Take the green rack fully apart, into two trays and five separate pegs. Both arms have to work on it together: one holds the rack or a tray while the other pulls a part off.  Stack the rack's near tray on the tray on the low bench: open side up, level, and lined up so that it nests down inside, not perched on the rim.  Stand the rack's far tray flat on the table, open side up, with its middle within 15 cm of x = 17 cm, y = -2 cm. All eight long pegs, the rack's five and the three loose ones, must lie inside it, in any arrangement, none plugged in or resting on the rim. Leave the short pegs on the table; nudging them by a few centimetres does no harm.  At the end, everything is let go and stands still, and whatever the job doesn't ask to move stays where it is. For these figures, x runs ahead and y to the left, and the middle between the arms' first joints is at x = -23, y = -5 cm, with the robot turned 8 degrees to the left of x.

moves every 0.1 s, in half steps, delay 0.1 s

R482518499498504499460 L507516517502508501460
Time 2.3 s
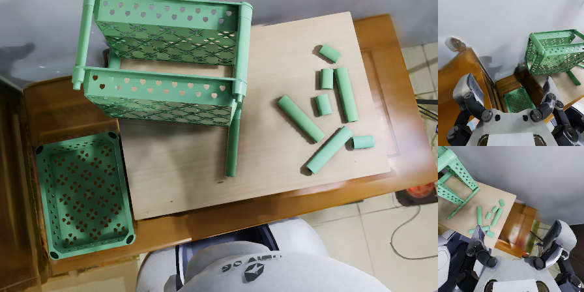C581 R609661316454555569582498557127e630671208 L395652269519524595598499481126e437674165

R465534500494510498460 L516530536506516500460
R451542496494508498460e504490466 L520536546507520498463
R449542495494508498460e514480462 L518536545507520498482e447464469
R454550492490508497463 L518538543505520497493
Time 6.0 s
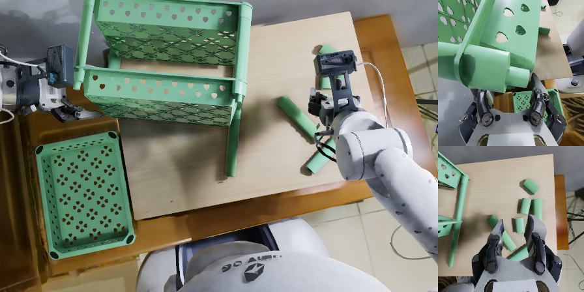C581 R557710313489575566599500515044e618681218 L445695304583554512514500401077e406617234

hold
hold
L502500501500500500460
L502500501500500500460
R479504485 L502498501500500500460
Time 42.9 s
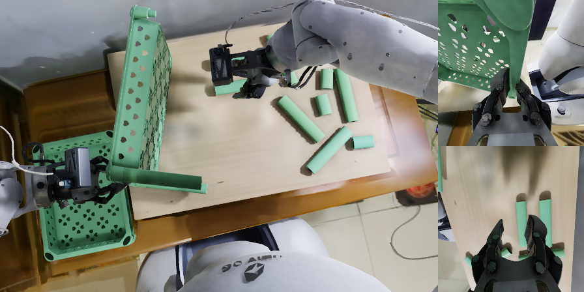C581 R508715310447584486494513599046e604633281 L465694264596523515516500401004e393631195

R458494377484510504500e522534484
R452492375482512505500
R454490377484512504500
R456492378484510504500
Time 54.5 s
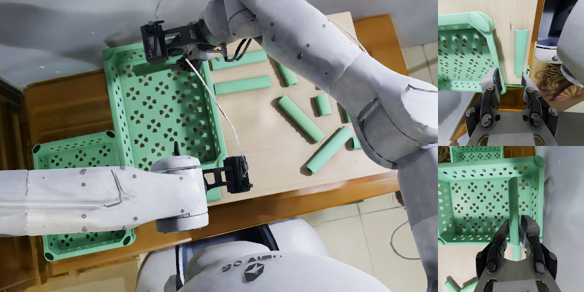C581 R474709326441580488479500598020e569648280 L487713258504600506518505402041e416618243

R498562499 L504570474490502486500
R501564496 L497562491
R505554497 L499548498
R506546495 L502538494e507534496
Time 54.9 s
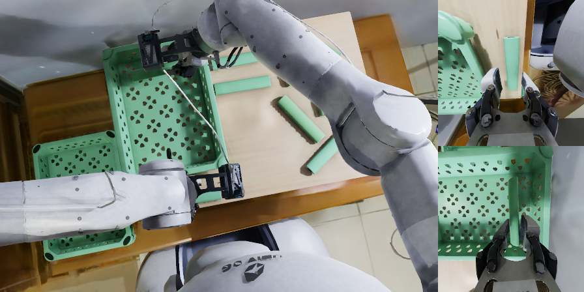C581 R473719326441580488480500598020e563649278 L488724255509600502518500402041e413624240

R503528497 L501520496e502524494
R503514497 L503506497
R501504498
R502504499
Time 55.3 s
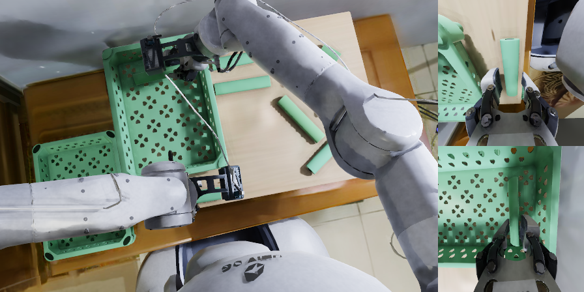C581 R473723326441580488480500598020e561650277 L488728255509600502517500402041e413627239

R501504498
R502504499
R502504499
R502504499
R502504499
R502504499
R502504499
R501504498
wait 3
R501502498500498500528 L500500500500500500460
R501500498500498500528 L500500500500500500460
R500500500500500500522 L501500498499500502473
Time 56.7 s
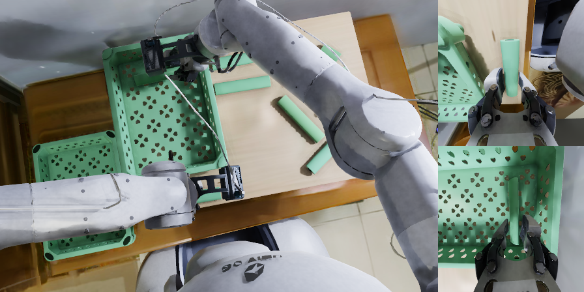C581 R474723326441580487479500598034e561650277 L488728255510600502517500402029e413627239

R499498502500500500505 L500500500500500500473
R499474502 L500470500500500500473
R499450502 L500442500
R508420502502500499500e553470524 L502410515
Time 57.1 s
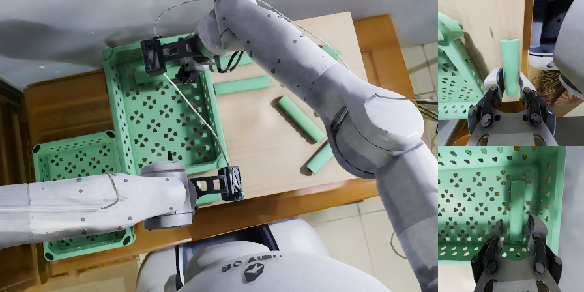C581 R474720325442581487479501598047e564649279 L488722254509600500518499402029e412625239

R521406500504500495500e563462527 L497392522
R573440495508500481500 L483424576504496499490e485472489
R607472486508502473500 L469464622504494499490e497494497
R625492481508502467500 L462508626502490499490
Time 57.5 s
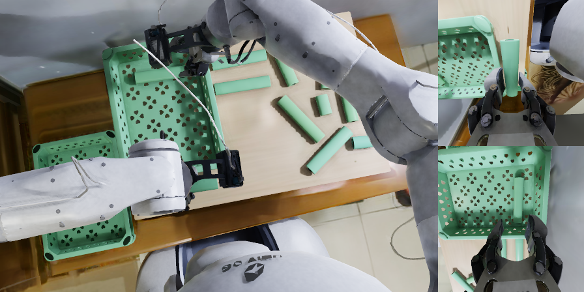C581 R485708325450586490481501598047e576644282 L485708263509600501518499402029e410619238

R622494478508502467500 L466532611502490501490
R612508482507502471500 L483562557500494500490
R603520483506500473500 L494578519
R562550488503500484500 L500570492e511548497
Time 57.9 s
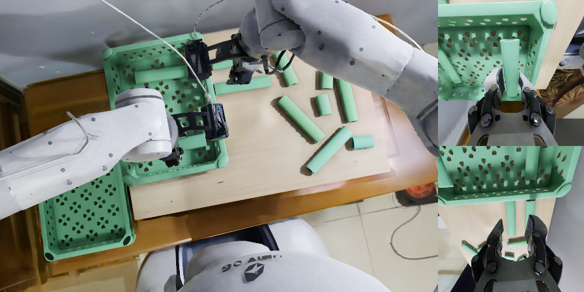C581 R512710321474597496484500599047e592643282 L480719281510599503522500403028e413623240

R521574494 L502550494e509540497
R506574494 L504524499
R504558495 L504506501
R501540498 L503500503
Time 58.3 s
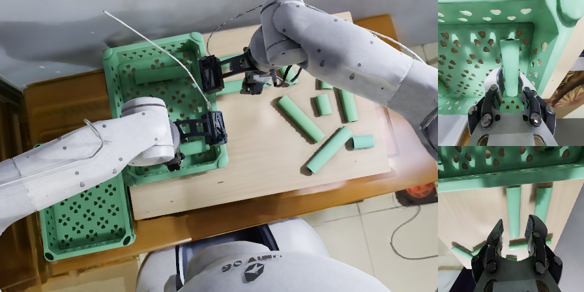C581 R515722320476597496483500599047e594646280 L479725280509600502523499403028e414628239

R501534496
R501520498
R501508498
hold
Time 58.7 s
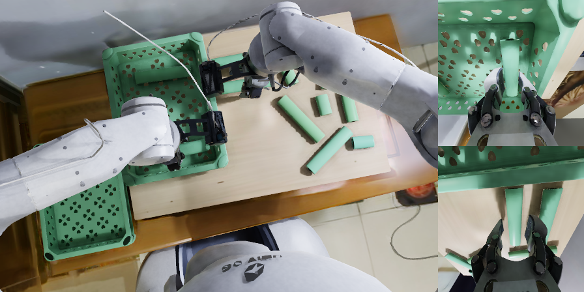C581 R515728320476597496484500599047e593648280 L480725281509600502523500403028e414629240

hold
hold
hold
R500500500501500498460 L500500500502500501514
R500500500501500498460 L500500500502500501513
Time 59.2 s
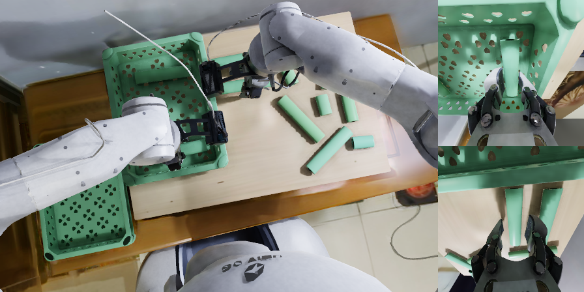C581 R515728320476597496483500599033e593648280 L480725281509600502522500403029e414629240

R500498500500500500467 L501500496500500500510
R501498502500500500472
R501498502500500500472
R501498502500500500472
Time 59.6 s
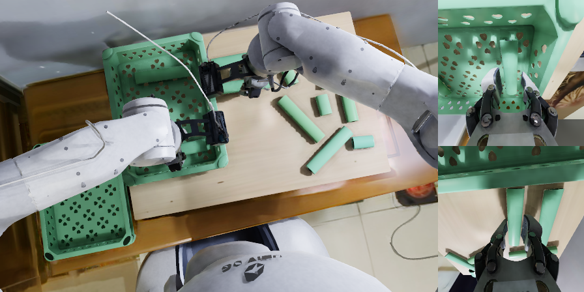C581 R515728320476597496483500599029e593648280 L480725281509600503522501402040e414628240

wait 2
L498500499
R499474502 L498476499
R500450500 L498450499
R495418503 L494422506
R493400504 L488408507
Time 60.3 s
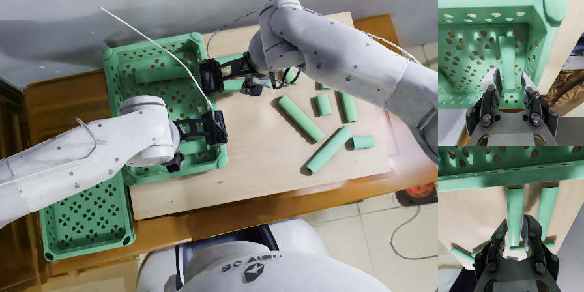C581 R516722319477597495483501599029e593645280 L479719279509600501523499403040e412626238

R449418501 L449422501503502497500
R409446496 L414444495504502495500e437476426
R382476483501496502490 L388466489502498494500e432488406
R377490486502496501490 L387476487502498492500
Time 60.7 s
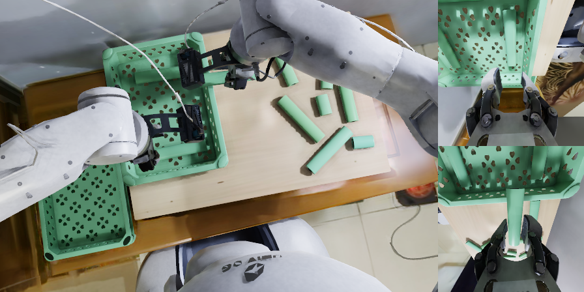C581 R503708318477597496483500599029e586640283 L467705278511599502521500402040e403619228

R376498483500496500490e379484499 L384480484502498492500
R375500485e372480486 L382482483502498494500
R408526493501498498490 L389482487502498494500
R437554493 L397482490504498495500
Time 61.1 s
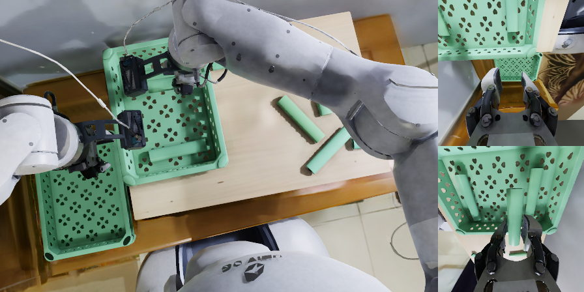C581 R475709314476597495479500598029e561639281 L441701274518598503521499402040e393615209

R476572497 L425486494
R495572496 L453492496501498498500
R504556499 L481496501
R503544497 L491498502
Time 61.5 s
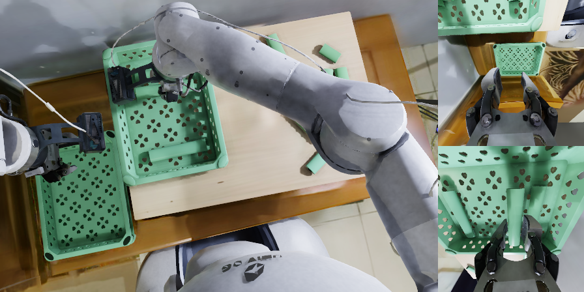C581 R472721314477597495480500598029e552642277 L430699273519598504522500402040e391613201

R501522498
R502508499
hold
hold
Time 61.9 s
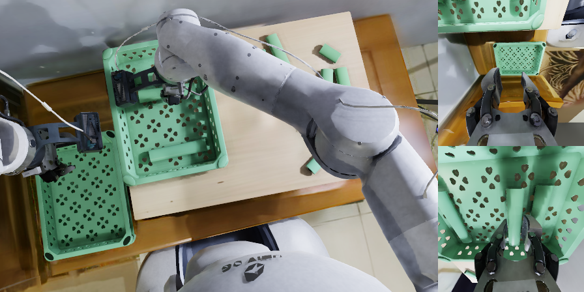C581 R472725314477597495480500598029e551644276 L429699273519598504522500402040e391613201

R498500499500498500514
R500500500500498500514
R500500500502500501512
hold
hold
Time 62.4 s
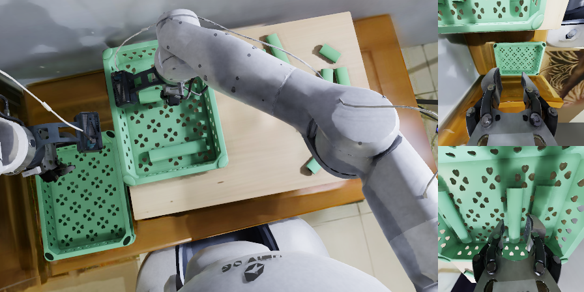C581 R472725314477597495479500598042e551644276 L430699273519598504522500402040e391613201

hold
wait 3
R500476500
R500452500
R504418507
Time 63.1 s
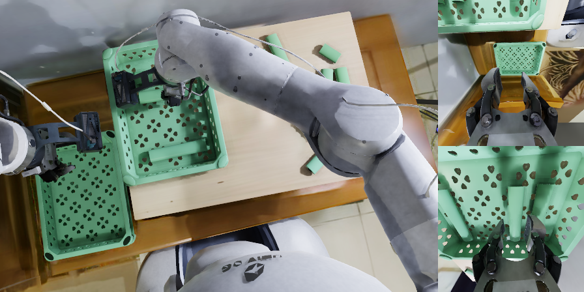C581 R473721314478597495479500598042e554642278 L429699273519598504522500402040e391613201

R513402512
R554430535
R589466552
R614492564500504500500
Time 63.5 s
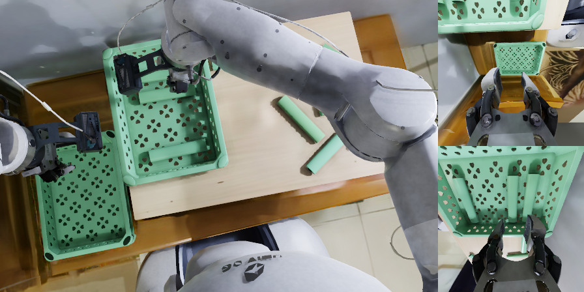C581 R484708320477597496479500598042e564637282 L429699273519598504522500402040e391613201

R611494561
R609496560
R609498560
R578528545
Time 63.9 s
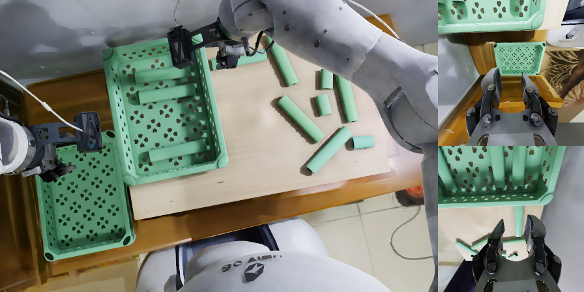C581 R504708331477597495480500598042e578637284 L429699273519598504522500402040e391613201

R548558529500504500500
R519562506
R506548500
R497524497
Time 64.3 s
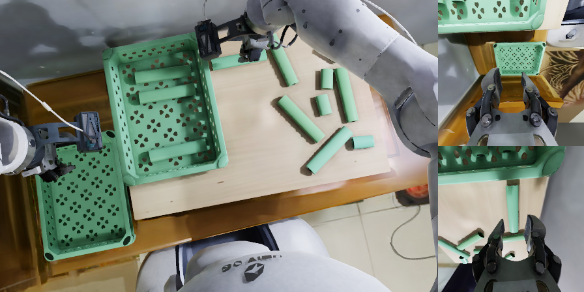C581 R513718336477597496481499598042e582640284 L429699273519598504522500402040e391613201

R499508496
hold
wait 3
R500520500500498500500
R500538500500494500500
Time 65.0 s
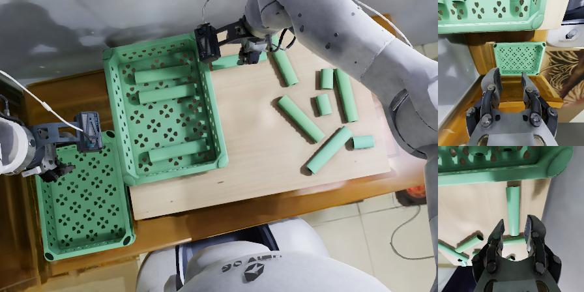C581 R513720336476597496481499598042e580642283 L429699273519598504522500402040e391613201

R501544496
R501538496
R501520498
R501508498
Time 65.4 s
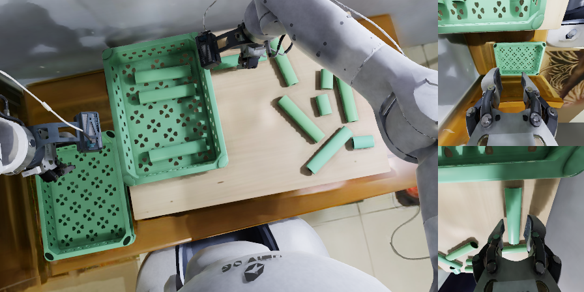C581 R513727336477597495479500598042e578644282 L429699273519598504522500402040e391613201

hold
hold
R500500500500500500460
R500500500500500500460
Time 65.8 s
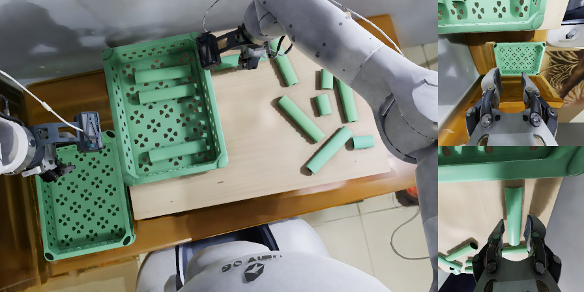C581 R513728336477597495479500598035e578644282 L429699273519598504522500402040e391613201

R500500500500500500472
R500500500500500500472
R500500500500500500472
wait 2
R500474500
R500446500
R493410504
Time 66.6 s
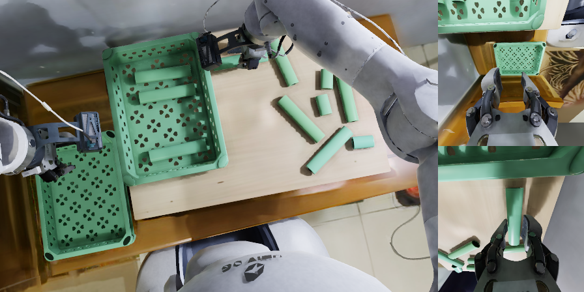C581 R514725335478597494479501598029e579643283 L429699273519598504522500402040e391613201

R487392500
R451418468
R416454439
R395482412
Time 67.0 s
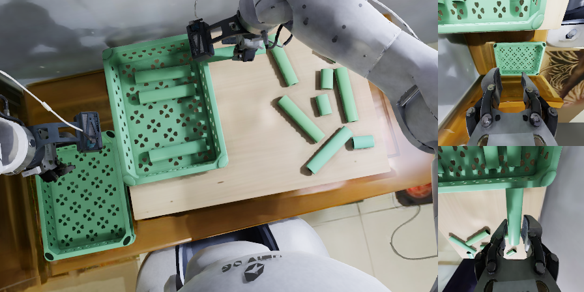C581 R508709331477597496480500598029e581637284 L429699273519598504522500402040e391613201

R394494409
R394500407
R394502407e435498493
R413524421e440504490
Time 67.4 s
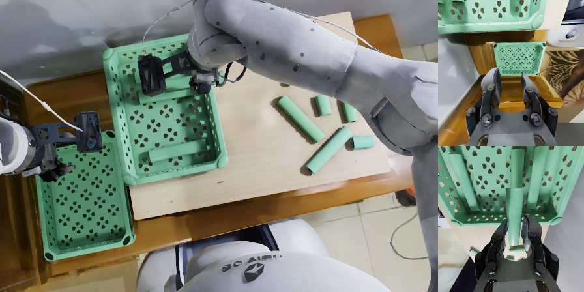C581 R483708311477597495480500598029e570639283 L429699273519598504522500402040e391613201

R434544442
R469566472
R491574489
R506564500
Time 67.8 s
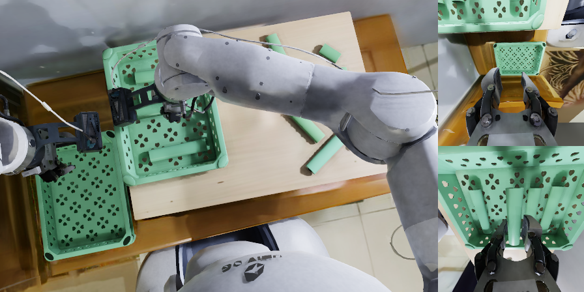C581 R474717303476597496478499598029e562641281 L429699273519598504522500402040e391613201

R503548497
R501524498
R500508500
hold
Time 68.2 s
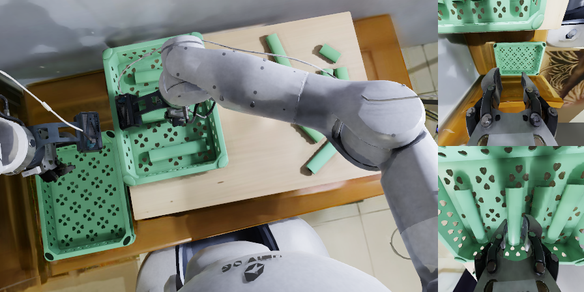C581 R475725303477597495479500598029e561645280 L429699273519598504522500402040e391613201

hold
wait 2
R500498500500502500514
R500498500500502500514
R500498500500500500512
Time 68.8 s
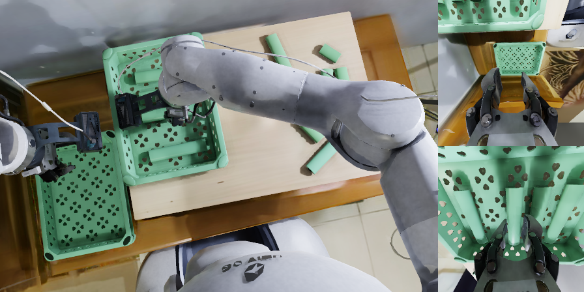C581 R475725303477597495479500598035e560645279 L429699273519598504522500402040e391613201

hold
hold
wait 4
R500470500
R500440500
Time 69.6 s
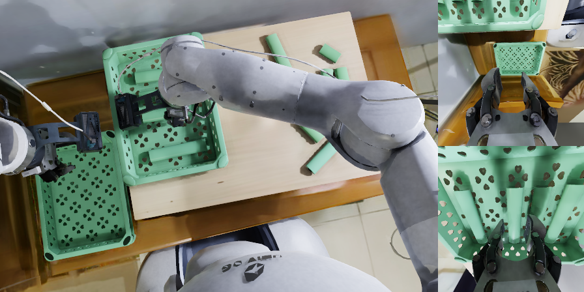C581 R475723303478597495479500598042e562643280 L429699273519598504522500402040e391613201

R516414503501508498500
R539406503497516495500
R587440503496534486500
R625478502496550478500
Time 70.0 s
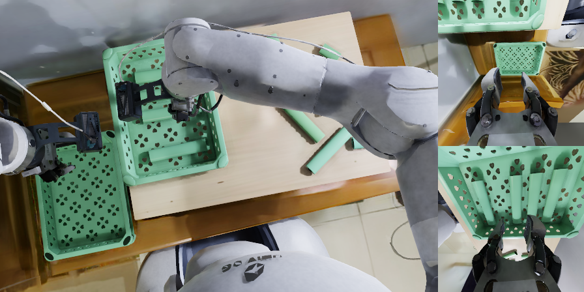C581 R482709303481598495490503599042e568639283 L429699273519598504522500402040e391613201

R643500497493554475500
R641498497491552474500e591474504
R642500499491554474500e586468499
R647500505495554474500
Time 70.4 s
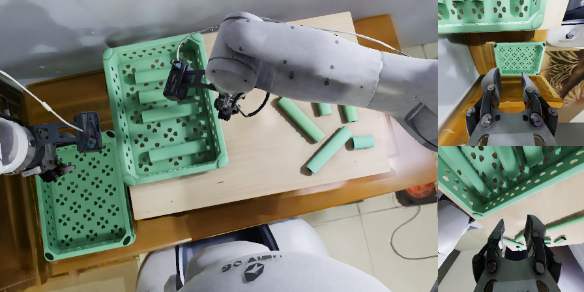C581 R511707303498600493531507595042e586635284 L429699273519598504522500402040e391613201

R649500499494554473500
R645500498491554474500e574442489
R616528504496542478500
R588558506499530483500
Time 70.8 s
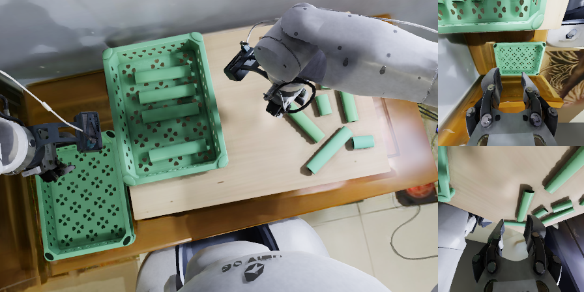C581 R543709303513598486569501573042e602628283 L429699273519598504522500402040e391613201

R545564497497514491500
R516556496e489504503
R501532496e488492507
R506510502
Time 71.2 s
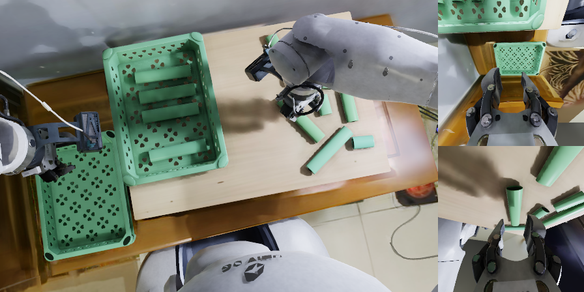C581 R548719302515597483573500568042e604629282 L429699273519598504522500402040e391613201

hold
hold
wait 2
R499518498
R497536497
